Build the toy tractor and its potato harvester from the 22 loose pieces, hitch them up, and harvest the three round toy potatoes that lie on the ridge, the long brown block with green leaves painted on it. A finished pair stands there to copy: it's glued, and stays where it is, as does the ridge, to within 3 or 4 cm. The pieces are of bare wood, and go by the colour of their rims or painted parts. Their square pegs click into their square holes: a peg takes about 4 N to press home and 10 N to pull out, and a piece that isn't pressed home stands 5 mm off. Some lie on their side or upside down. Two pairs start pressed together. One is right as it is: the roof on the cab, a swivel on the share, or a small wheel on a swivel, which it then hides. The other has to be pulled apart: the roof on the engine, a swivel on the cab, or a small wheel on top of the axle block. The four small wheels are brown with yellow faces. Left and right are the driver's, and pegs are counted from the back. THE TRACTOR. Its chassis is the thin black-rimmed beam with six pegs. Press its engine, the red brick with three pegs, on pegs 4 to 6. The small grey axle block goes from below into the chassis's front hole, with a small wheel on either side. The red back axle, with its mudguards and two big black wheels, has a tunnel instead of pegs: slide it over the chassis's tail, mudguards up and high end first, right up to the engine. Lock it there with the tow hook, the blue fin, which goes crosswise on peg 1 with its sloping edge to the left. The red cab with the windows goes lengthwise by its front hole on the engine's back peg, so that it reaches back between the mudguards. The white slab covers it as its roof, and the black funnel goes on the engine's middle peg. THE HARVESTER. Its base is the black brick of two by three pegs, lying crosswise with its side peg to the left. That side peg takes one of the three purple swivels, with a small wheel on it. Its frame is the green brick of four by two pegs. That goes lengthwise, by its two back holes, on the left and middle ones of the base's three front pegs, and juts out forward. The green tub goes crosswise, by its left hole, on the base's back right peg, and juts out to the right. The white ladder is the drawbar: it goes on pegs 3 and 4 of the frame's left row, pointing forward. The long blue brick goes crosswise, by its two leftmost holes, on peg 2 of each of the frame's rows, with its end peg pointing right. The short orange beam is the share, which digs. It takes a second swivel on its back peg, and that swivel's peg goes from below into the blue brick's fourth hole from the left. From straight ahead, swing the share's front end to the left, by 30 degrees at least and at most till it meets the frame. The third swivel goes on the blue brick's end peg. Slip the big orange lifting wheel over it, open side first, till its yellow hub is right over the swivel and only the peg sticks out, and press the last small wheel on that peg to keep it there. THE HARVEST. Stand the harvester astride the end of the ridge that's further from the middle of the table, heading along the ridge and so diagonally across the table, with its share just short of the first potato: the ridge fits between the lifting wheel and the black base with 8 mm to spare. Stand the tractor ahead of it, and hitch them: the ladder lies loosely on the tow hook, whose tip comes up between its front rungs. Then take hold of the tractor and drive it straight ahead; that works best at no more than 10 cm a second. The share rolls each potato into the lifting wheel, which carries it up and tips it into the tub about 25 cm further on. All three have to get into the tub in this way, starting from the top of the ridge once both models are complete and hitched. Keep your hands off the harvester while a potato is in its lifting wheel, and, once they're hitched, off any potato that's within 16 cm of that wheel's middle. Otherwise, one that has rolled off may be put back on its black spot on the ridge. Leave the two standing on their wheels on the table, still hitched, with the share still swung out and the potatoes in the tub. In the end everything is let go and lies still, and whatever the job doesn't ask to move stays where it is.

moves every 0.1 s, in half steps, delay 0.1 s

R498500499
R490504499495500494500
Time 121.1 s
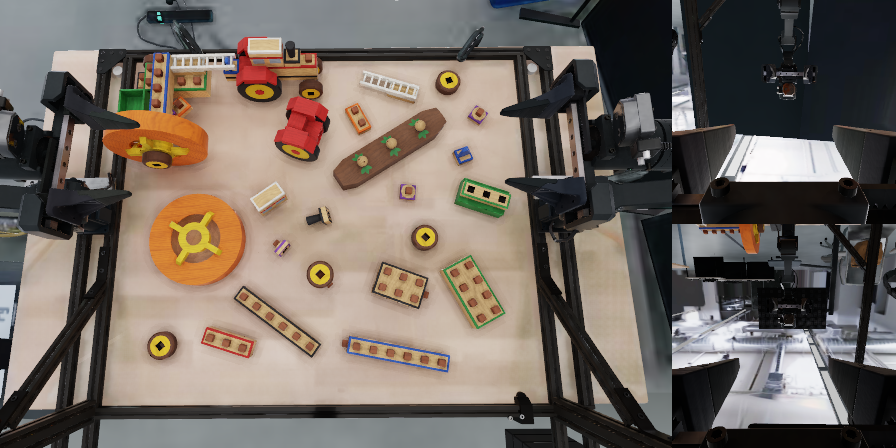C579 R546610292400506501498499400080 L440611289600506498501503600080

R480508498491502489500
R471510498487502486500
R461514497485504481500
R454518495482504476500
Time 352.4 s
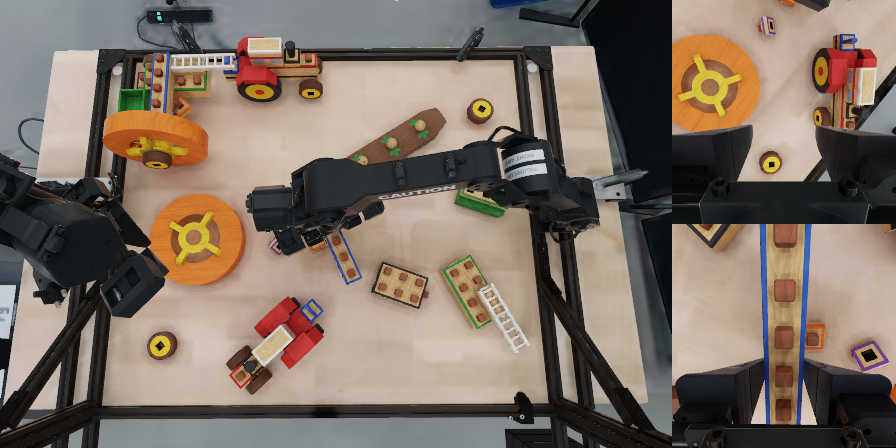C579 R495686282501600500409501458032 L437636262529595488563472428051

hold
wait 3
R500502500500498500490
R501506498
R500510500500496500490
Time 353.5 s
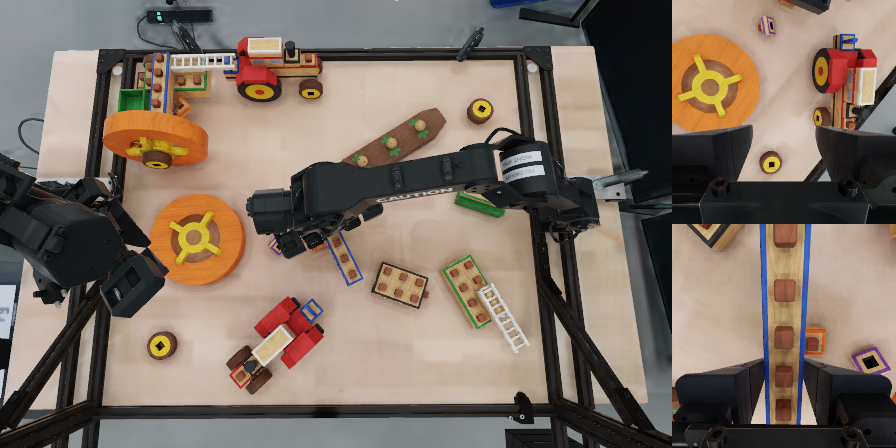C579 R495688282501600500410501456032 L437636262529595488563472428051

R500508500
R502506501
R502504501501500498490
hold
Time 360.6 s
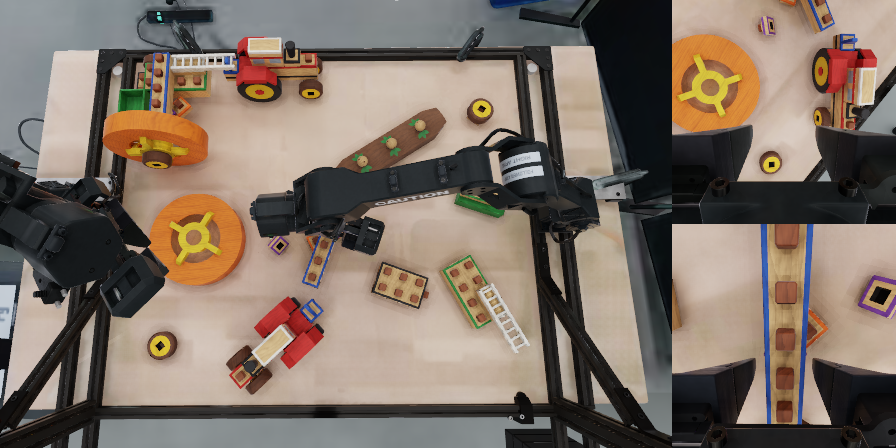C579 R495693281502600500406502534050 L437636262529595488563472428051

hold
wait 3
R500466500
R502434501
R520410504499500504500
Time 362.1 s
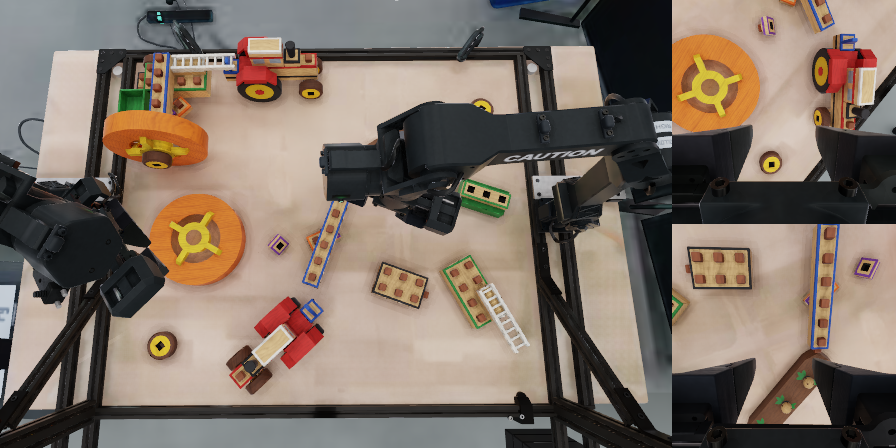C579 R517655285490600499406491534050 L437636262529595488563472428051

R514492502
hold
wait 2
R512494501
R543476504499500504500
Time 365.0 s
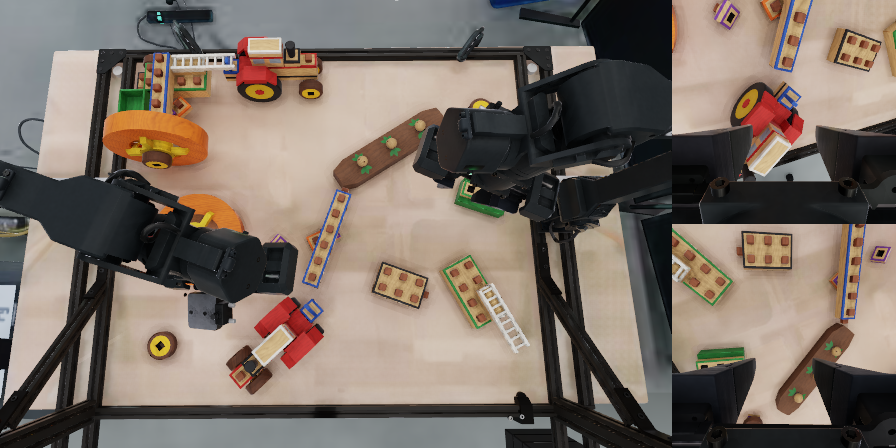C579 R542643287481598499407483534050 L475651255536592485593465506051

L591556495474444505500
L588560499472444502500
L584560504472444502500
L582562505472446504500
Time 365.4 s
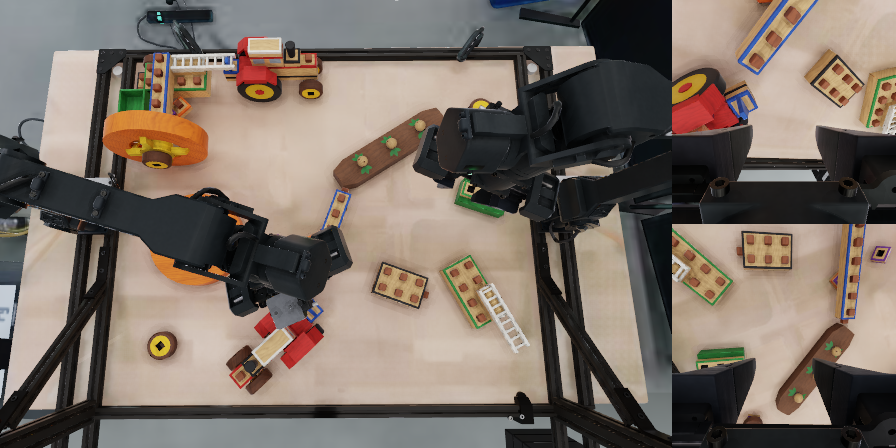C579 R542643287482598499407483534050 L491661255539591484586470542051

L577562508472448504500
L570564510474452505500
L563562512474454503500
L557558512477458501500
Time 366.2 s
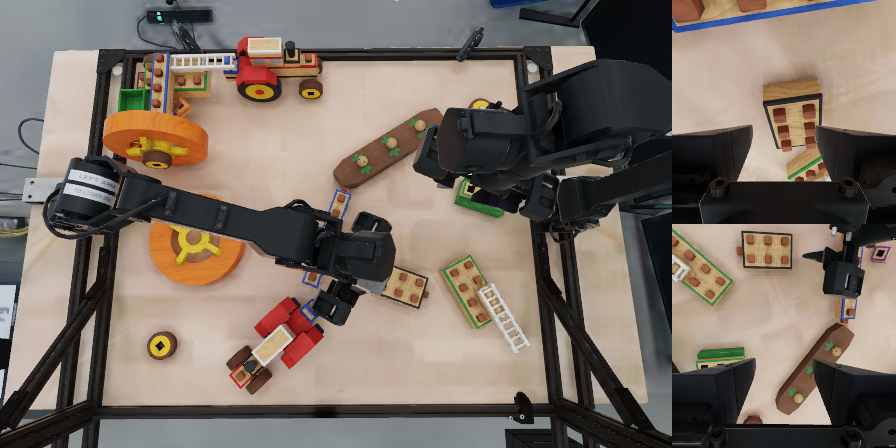C579 R542643287482598499407483534050 L515686259546587483542495591051

L519526506489484501500
L512516503495492503500
L505506504
hold
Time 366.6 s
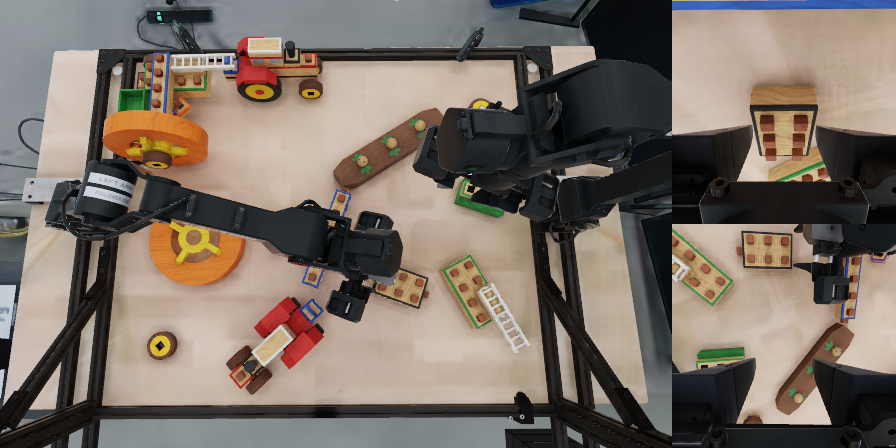C579 R542643287482598499407483534050 L518689260547587483534500594051

hold
hold
hold
L500500500500500500528
L500500500500500500528
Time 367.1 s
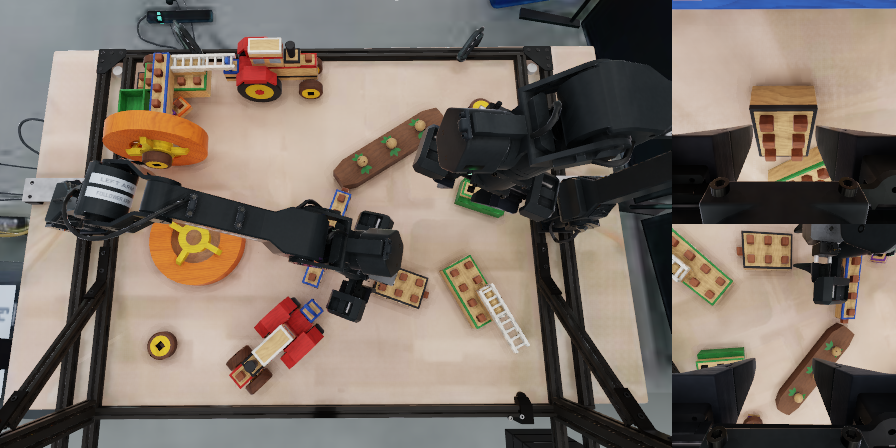C579 R542643287482598499407483534050 L518689260547587483534500594056

L500500500500500500518
hold
hold
hold
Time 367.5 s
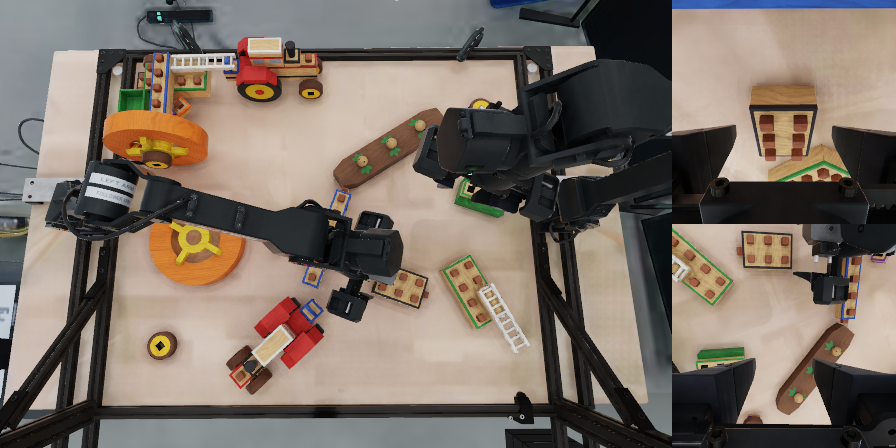C579 R542643287482598499407483534050 L518689260547587483534500594078

hold
L505508497
L507516496
L511516497
L509516496
L509512498
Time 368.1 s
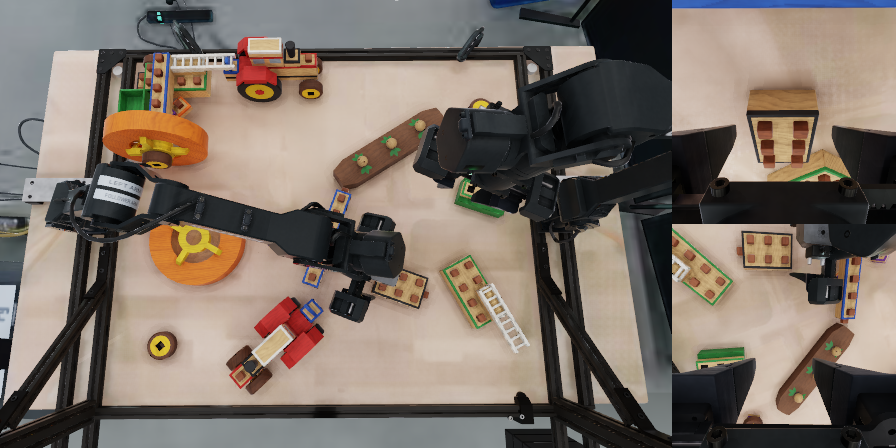C579 R542643287482598499407483534050 L519692259546587483534500594078

L509510498
L507508498
L507508496
L505508497
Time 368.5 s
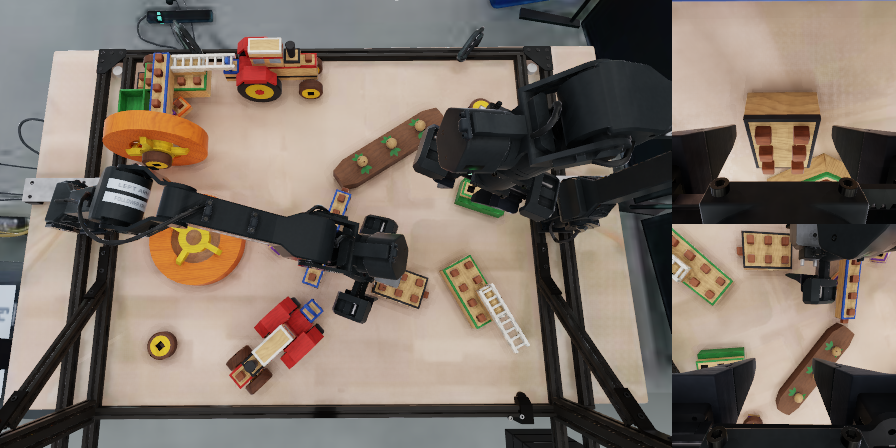C579 R542643287482598499407483534050 L520695259546587483535500594078

L505508497
L506506500
L506506500
L507506498
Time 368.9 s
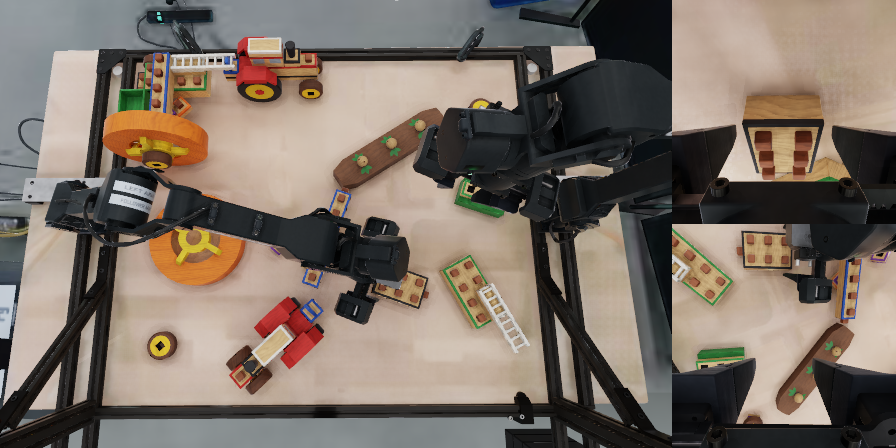C579 R542643287482598499407483534050 L521697258546587483535500594078

L505508497
L505506497
L505506497
L506508500
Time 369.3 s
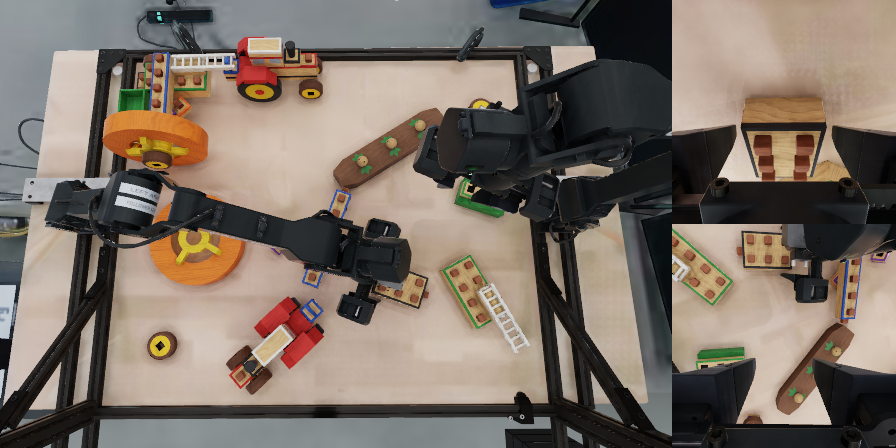C579 R542643287482598499407483534050 L522698258546587483535500594078

L507508498
L505506497
L502502499
L502500501498500499460
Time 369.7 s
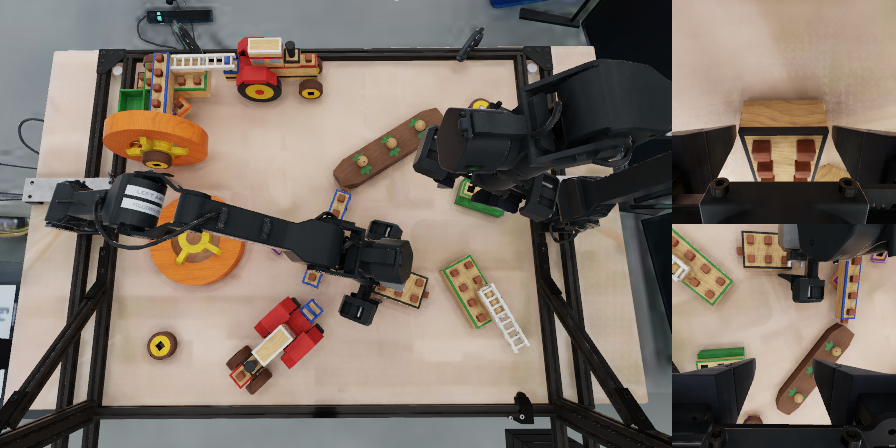C579 R542643287482598499407483534050 L523700258546587483535500594078

L502498501500500500460
L500500500500500500460
L500498500500500500460
L500500500500500500460
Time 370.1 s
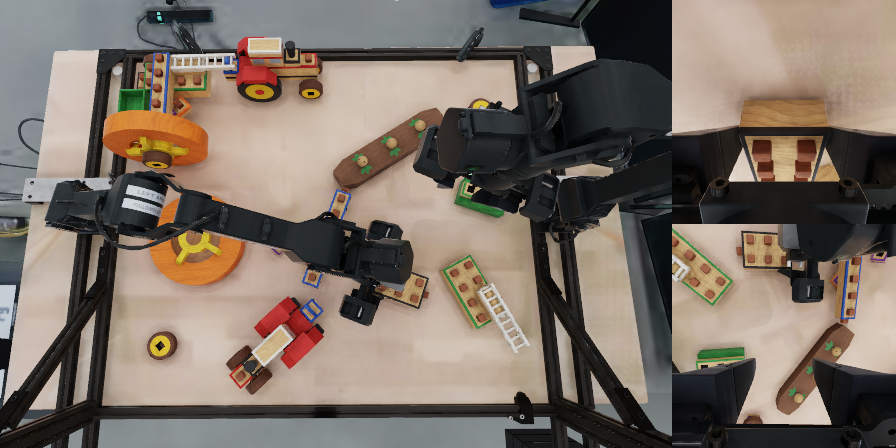C579 R542643287482598499407483534050 L523700258546587483535500594063

L502500501500500500460
hold
hold
hold
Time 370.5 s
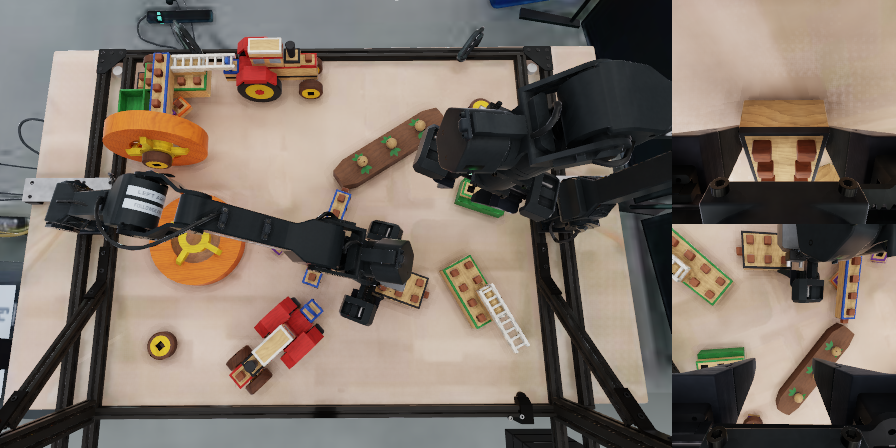C579 R542643287482598499407483534050 L523700258546587483535500594063

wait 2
L499472502
L500442508501498498490
L498426535500496494490
L500424556499494489490
L498432572501492490490
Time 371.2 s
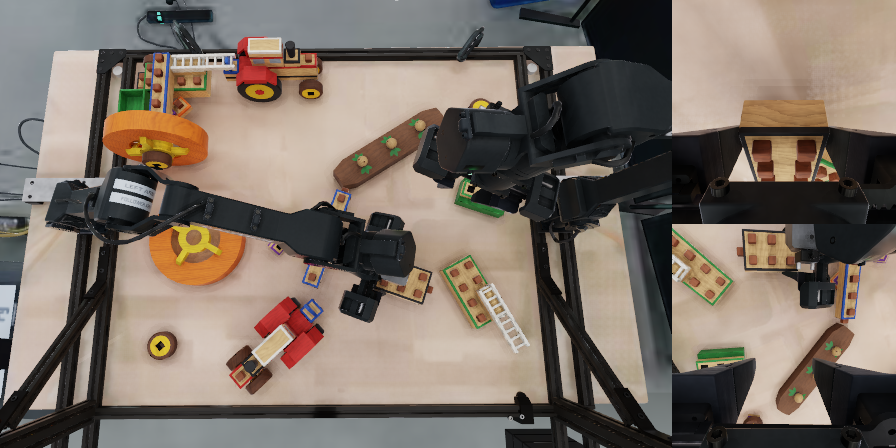C579 R542643287482598499407483534050 L523690262548586483533500594063

L495434574501492488490
L491440566501494488490
L489450559503494490490
L492470533502498494490
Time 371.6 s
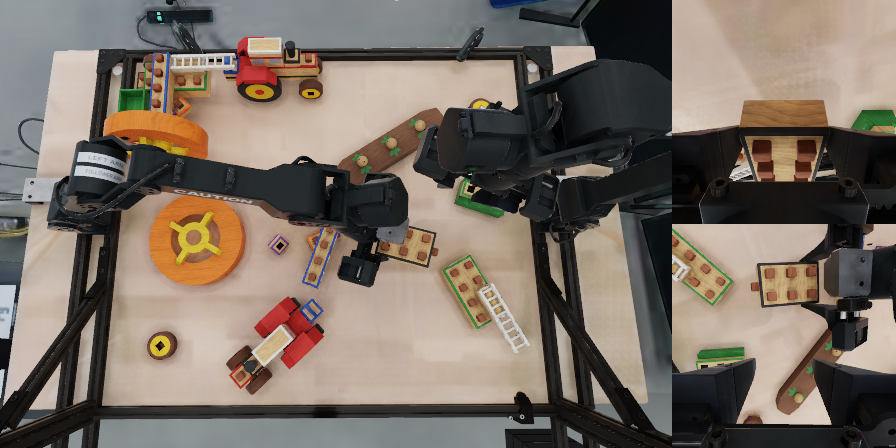C579 R542643287482598499407483534050 L522677276556582487528497596063

L497490510
hold
hold
hold
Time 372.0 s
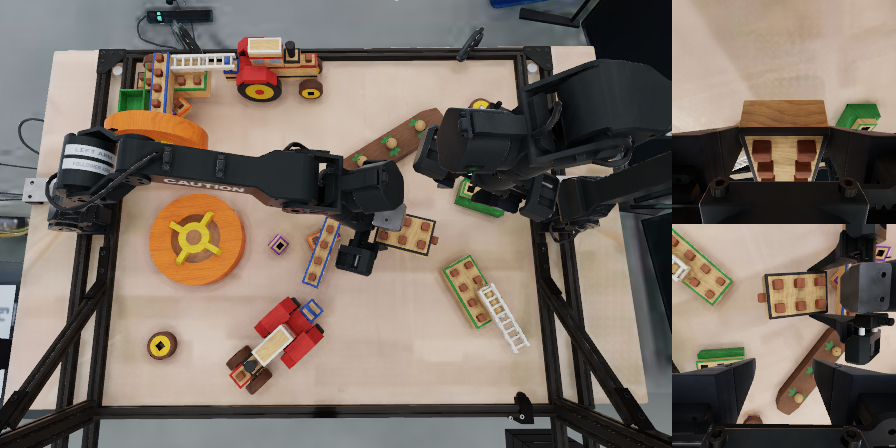C579 R542643287482598499407483534050 L522675279557581488527496596063

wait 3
L496492513501498498490
L486470554502494492490
L470444604505488485490
L450424644509484478490
L427420656512480474490
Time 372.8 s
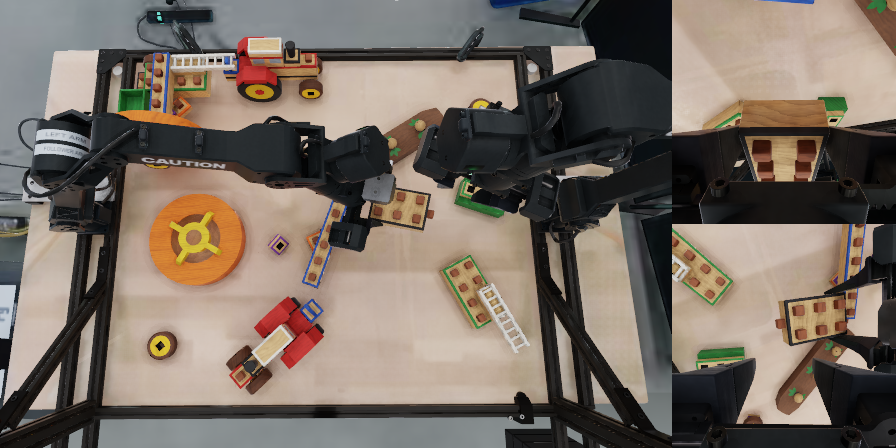C579 R542643287481598499407483534050 L518667292563577492522492597063

L411426647514480475490
L407438627514482479490
L418454595513486483490
L446472555510490488490
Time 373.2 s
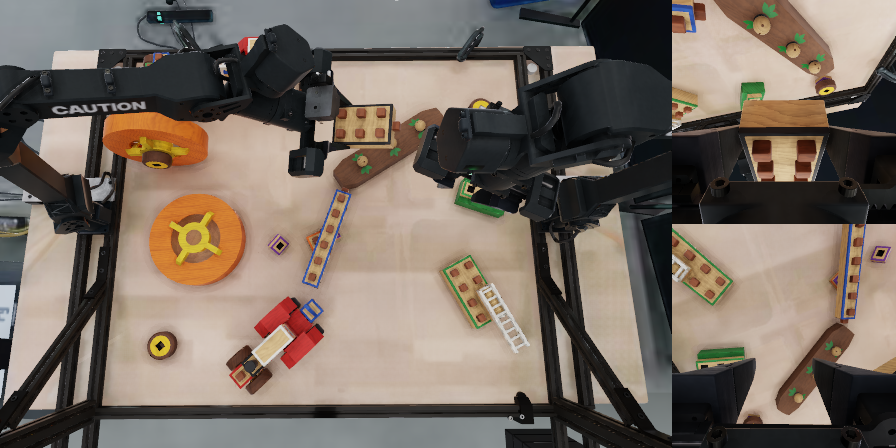C579 R542643287482598499407483534050 L500652322576564509505479598063

L477490520504496495490
L495500503
hold
hold
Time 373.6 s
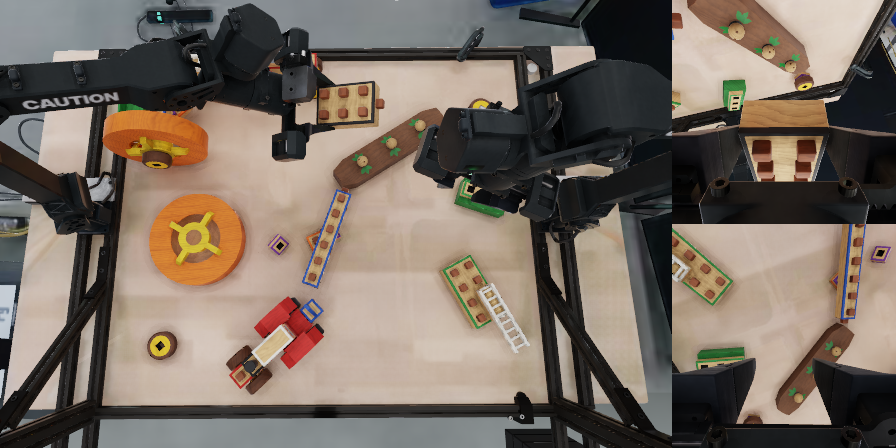C579 R542643287482598499407483534050 L497651325577562512503478597063

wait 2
R499504504
R495512517502498499500
R489524536
R488534557506496495500
R489546572506496493500
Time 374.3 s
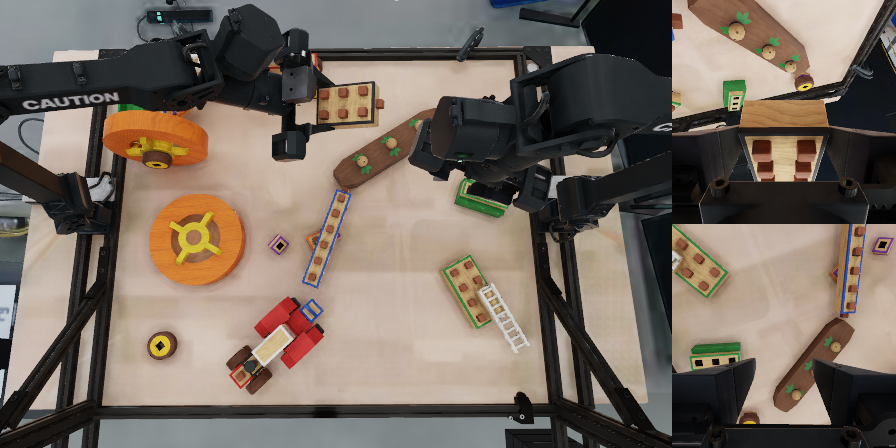C579 R541646292483598500407483533050 L497651325577562512503478597063

R496554586506496493500
R504562599507494492500
R517568607505494491500
R530574611503494488500
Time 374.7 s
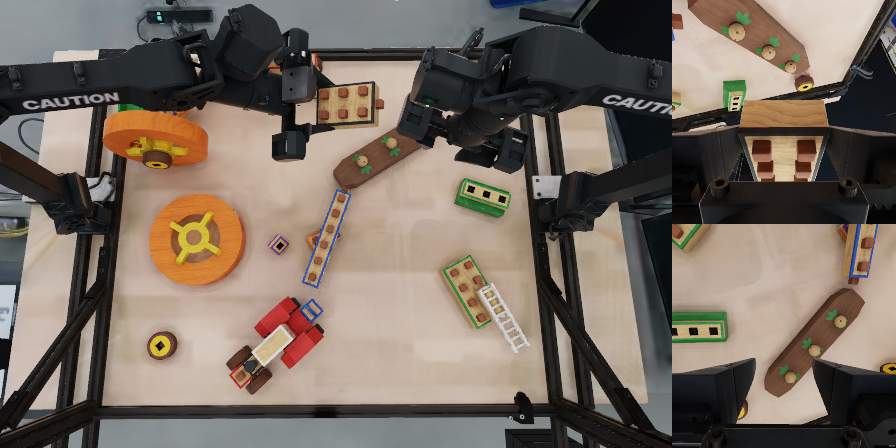C579 R541657310488599503405487530050 L497651325577562512503478597063

R545576609503494488500
R559576605501492490500
R570574596498492491500
R578572583498494491500
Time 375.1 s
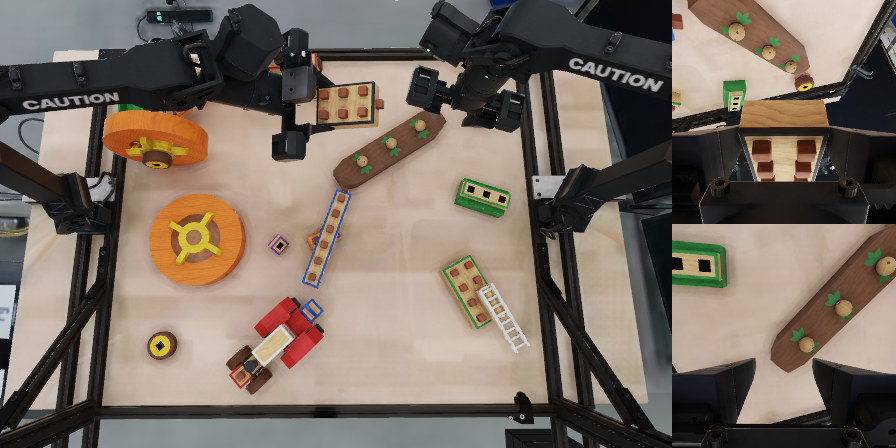C579 R551672331495600504403494525050 L497651325577562512503478597063

R578566567498494493500
R578560552495494494500
R572550540495494494500
R561540528497496497500
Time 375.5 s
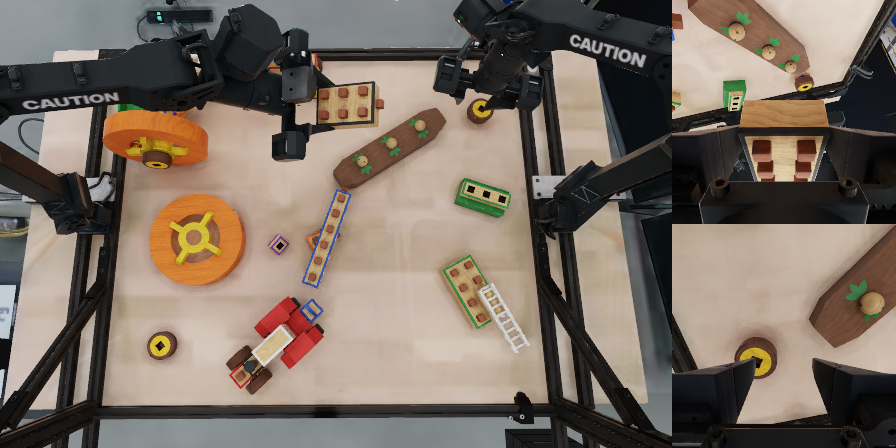C579 R567685344499600501402499522050 L497651325577562512503478597063

R544530519
R526518510498498499500
R510508503
hold
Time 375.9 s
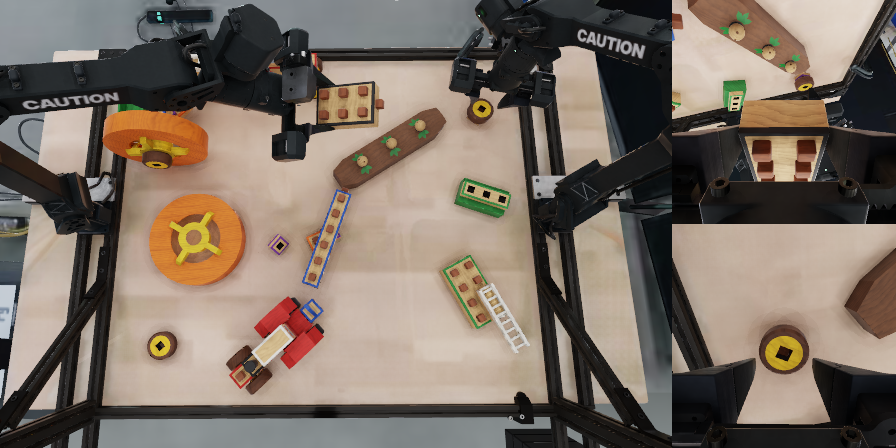C579 R575690347500600499402500520050 L497651325577562512503478597063

hold
hold
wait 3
R498506501500500500524
R498512501500502500524
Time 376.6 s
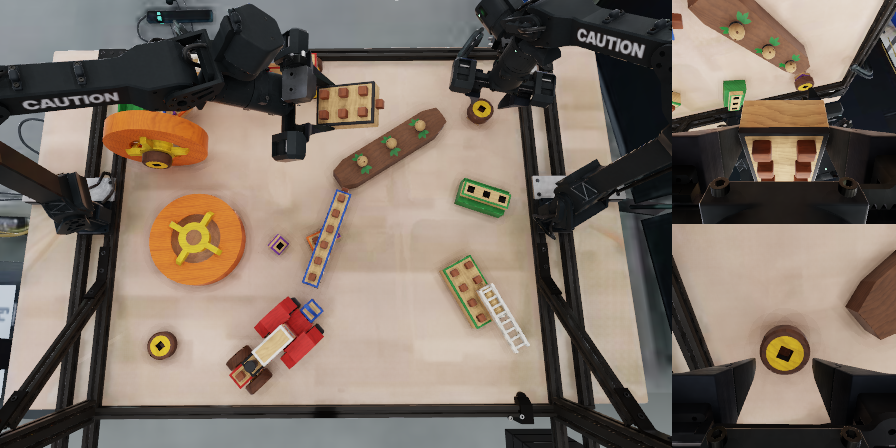C579 R575690347500600499402500520055 L497651325577562512503478597063

R499510502501502498515
R500510500
R502510501
R502512499
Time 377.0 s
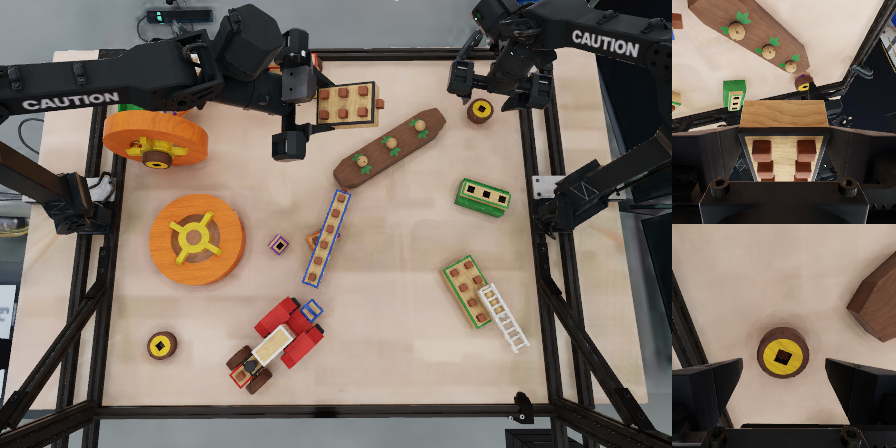C579 R574692347501600499402501520074 L497651325577562512503478597063

R502510501
R502510501
R500512500
R502510501
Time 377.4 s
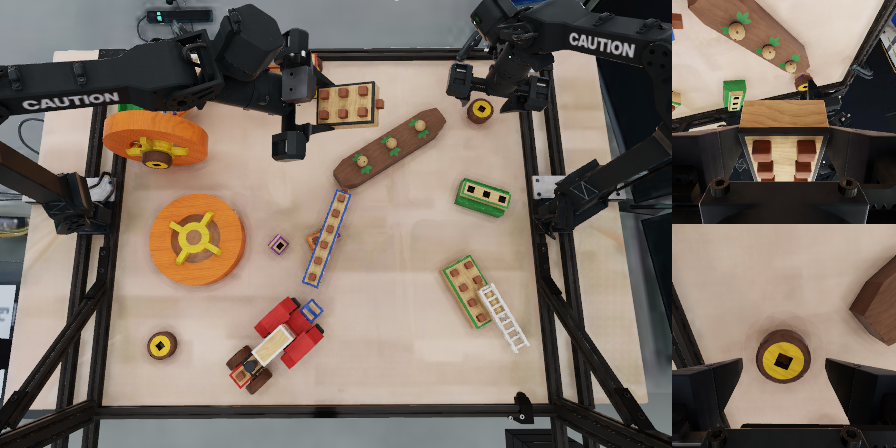C579 R574694347501600499402501520074 L497651325577562512503478597063

R500510500
R502510501
R502510501
R502510501
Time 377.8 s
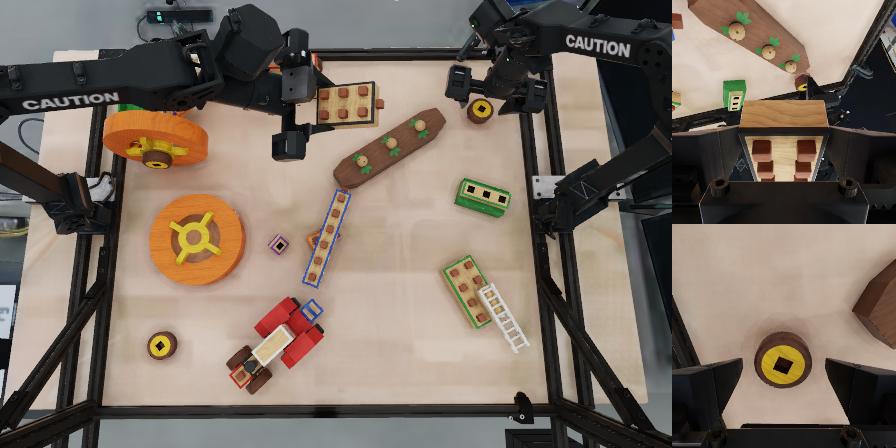C579 R574696347501600499402501520074 L497651325577562512503478597063

R500510500
R500508500
R502504501500502500460
R502500501500502500460
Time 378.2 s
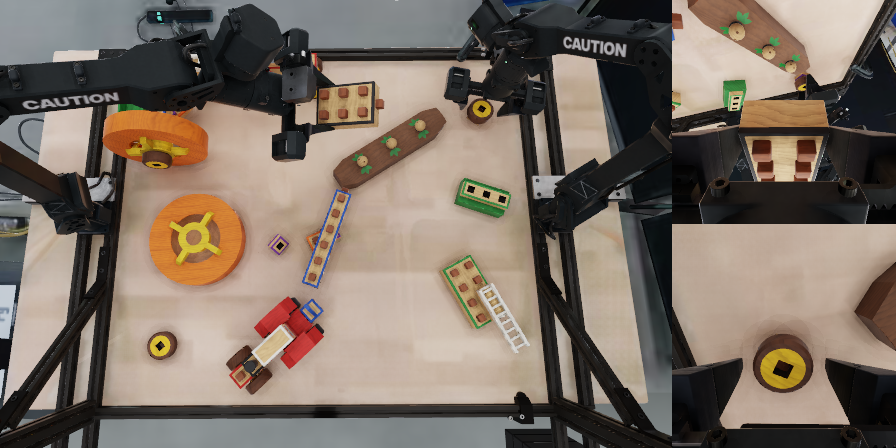C579 R574698347501600499402501520063 L497651325577562512503478597063

R500500500500500500460
R500500500502500501460
R500500500502500501460
R500500500500500500460
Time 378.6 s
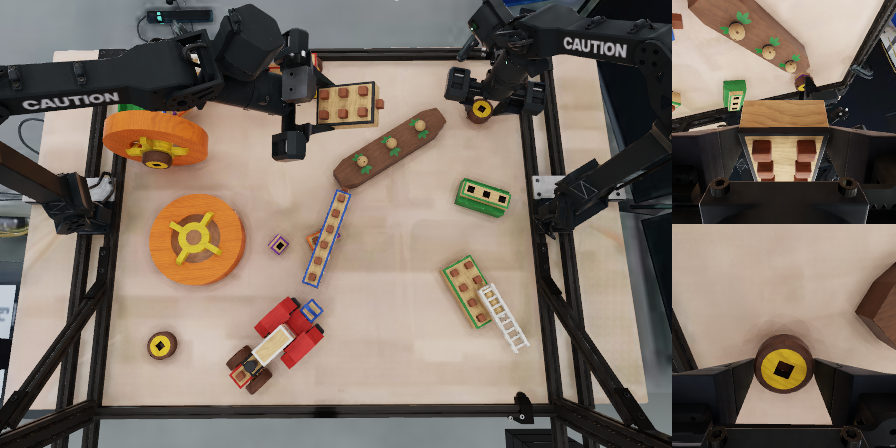C579 R574698347500600499402501521051 L497651325577562512503478597063

hold
hold
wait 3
R494466500503498503490
R485432502504498507490
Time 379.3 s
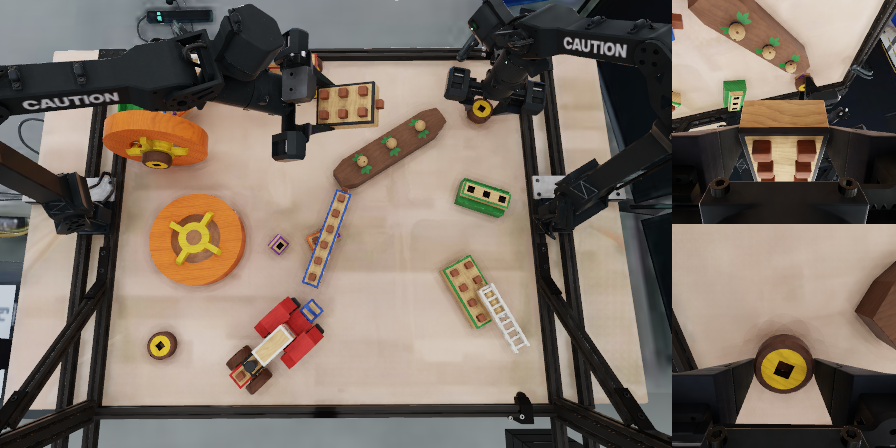C579 R574697347500600500402500521051 L497651325577562512503478597063

R461416505513492519490
R439420509519488527490
R430430504523486530490
R433436501523486530490
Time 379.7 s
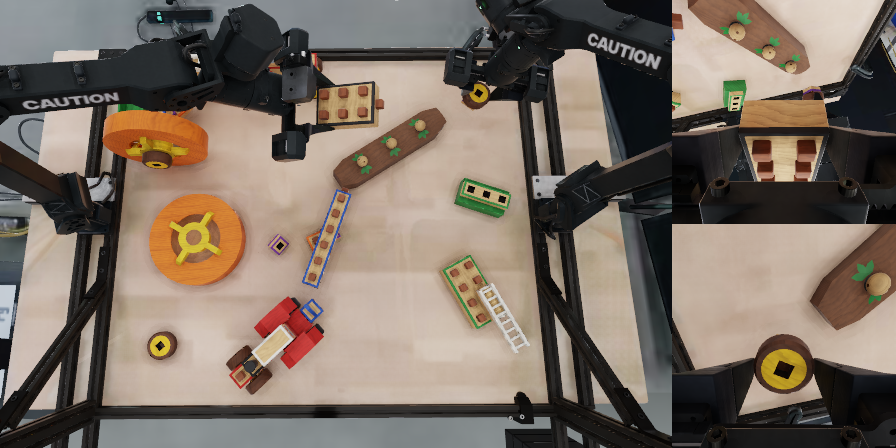C579 R566682348487599509402486514051 L497651325577562512503478597063

R435446495522484531490
R434452491520484531490
R437456486518482530490
R441458483518482530490
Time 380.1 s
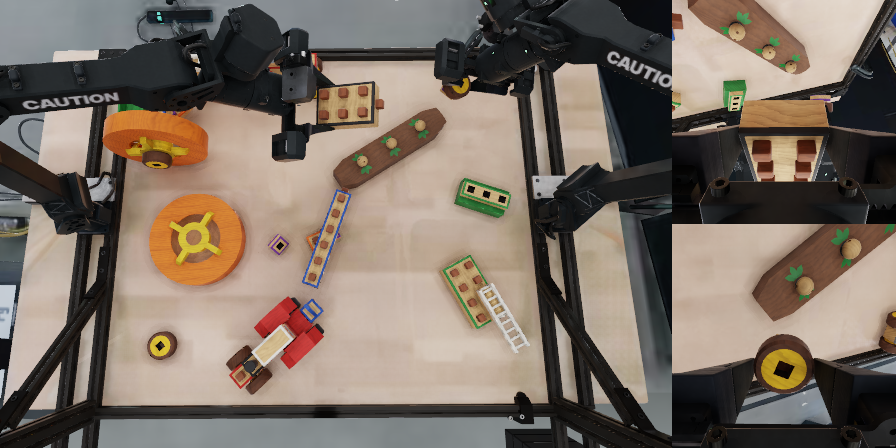C579 R553672347466592520406465500051 L497651325577562512503478597063

R442458479518482532490
R445458475518482532490
R446456472516480532490
R449456468516480530490
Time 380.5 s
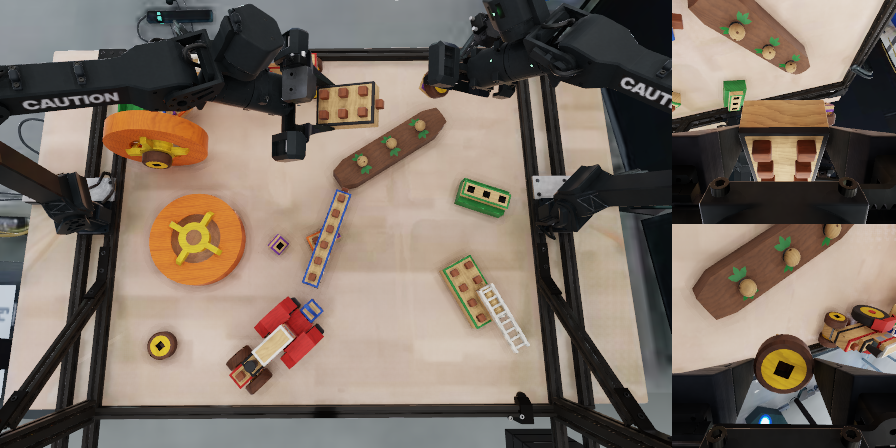C579 R540662343442577525419444482051 L497651325577562512503478597063

R454454464516480530490
R457452462516478532490
R460450459514478531490
R464450454514478531490
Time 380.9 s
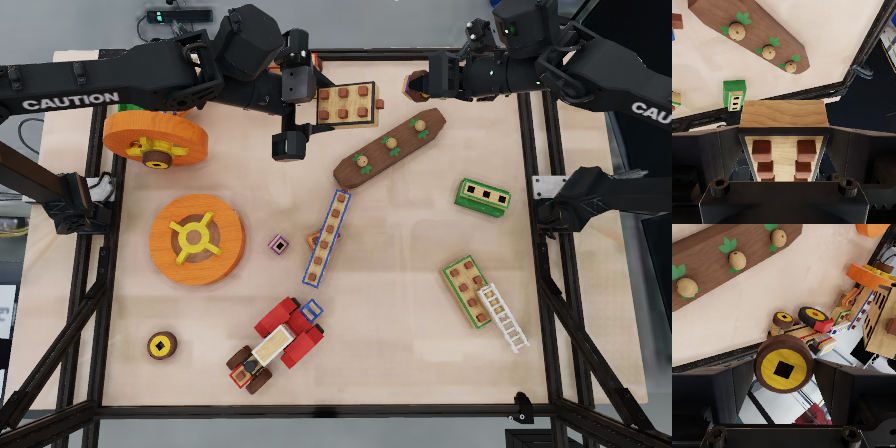C579 R531653335423560522436432465051 L497651325577562512503478597063

R469450449514478529490
R473450448514478529490
R479452450512478529490
R484456454511480526490
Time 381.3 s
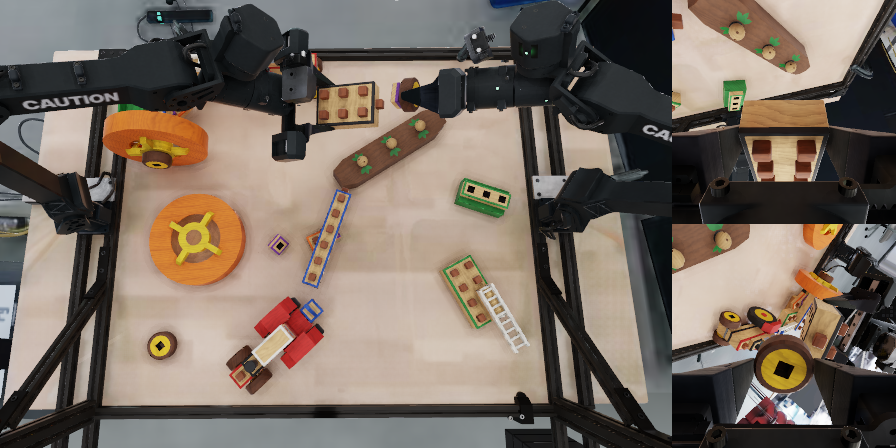C579 R526645326411544516455425451051 L497651325577562512503478597063

R491474472508488515490
R496490491503496505490
hold
hold
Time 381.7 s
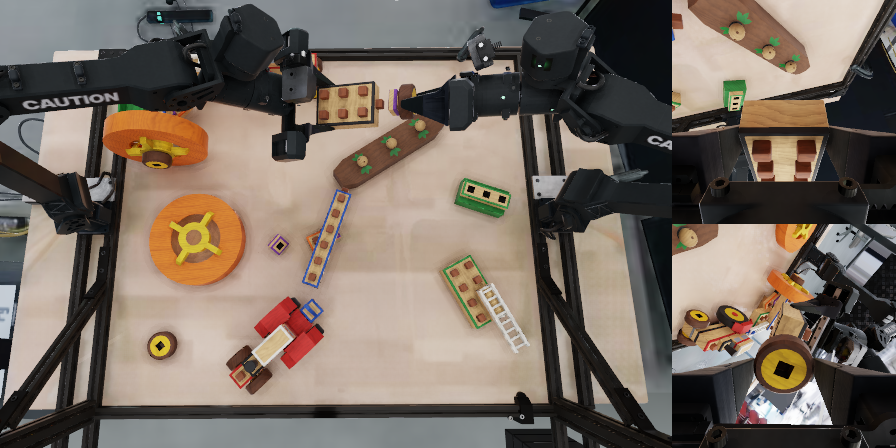C579 R524640322407535511465424445051 L497651325577562512503478597063

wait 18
R498500499
R494504498502498501490
R492504500
R491506502502498499490
R493504502
R493502502
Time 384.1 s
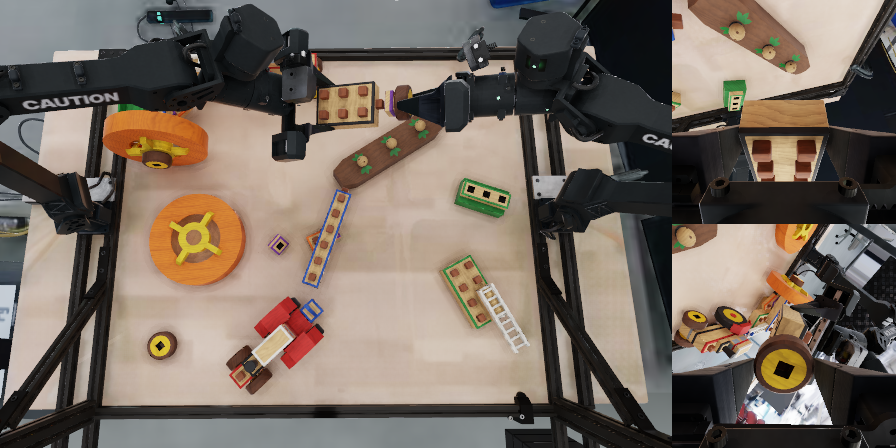C579 R522641322407535510466424444051 L497651325577562512503478597063

R491502502
R492502500
R496502501
R495504503
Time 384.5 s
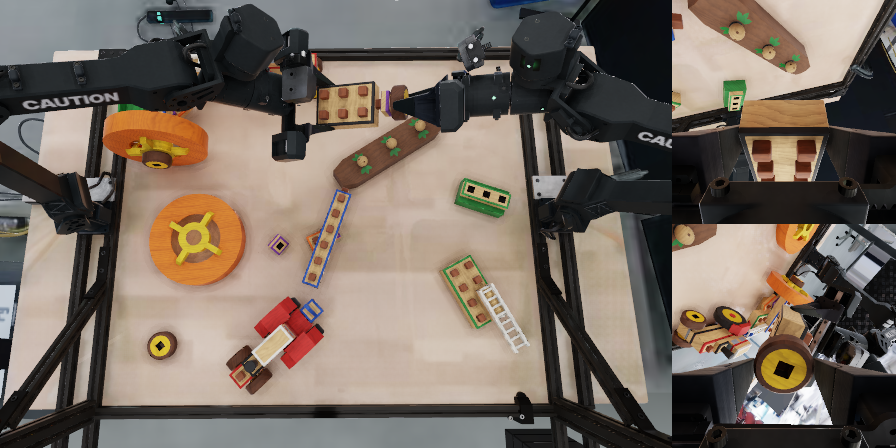C579 R521641322407535510466425444051 L497651325577562512503478597063

R498504501
hold
hold
hold
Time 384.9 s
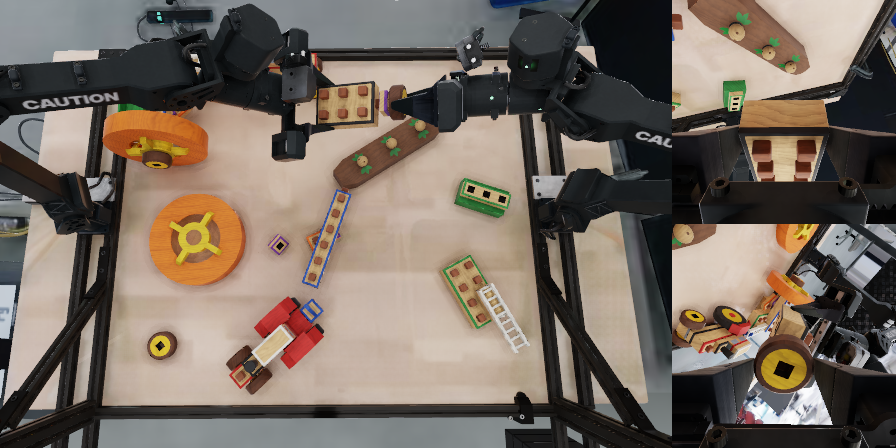C579 R521642322407535510466425443051 L497651325577562512503478597063

R498504499 L502496501
R494502500 L502494501
R493504502 L502494499
R492504500 L502496501501500496490
R491504502 L504494499
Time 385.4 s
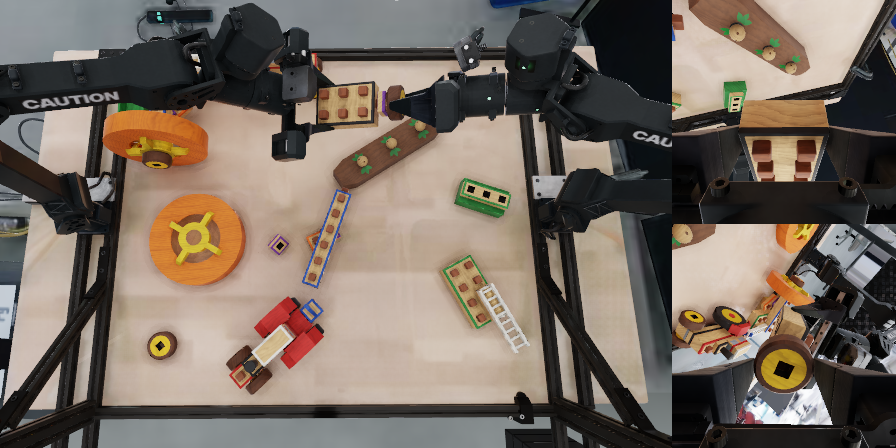C579 R520642322407535510466425443051 L497651325577563512503478597063

R492504500 L502492499
R496502501 L502492499
L502494499
L502494499
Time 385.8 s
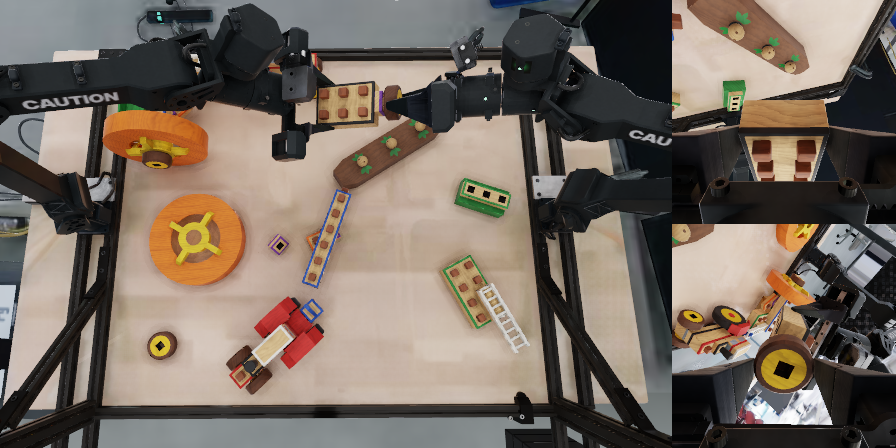C579 R519642322407534510466425444051 L497651325577562512503478597063

L502494499
L503494497
L502494499
L502494499
L502494499
R501500498 L500498500
R502498499 L500500500500502500490
R502498499 L498502499
R504496499 L498504501499500502490
R504496501 L498504501
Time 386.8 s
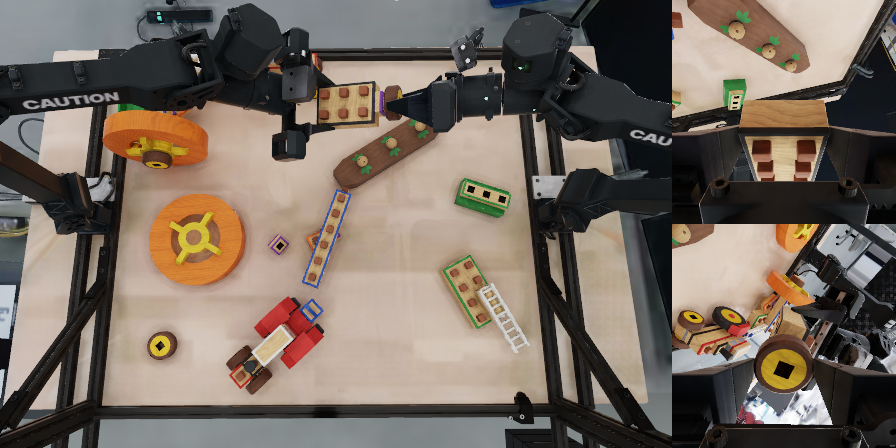C579 R519642322407535510466425444051 L497651325578562511503478597063

hold
L498504501
hold
L498504501
L498504501
L498504501
L498504501
R502498501502500501521 L498504501
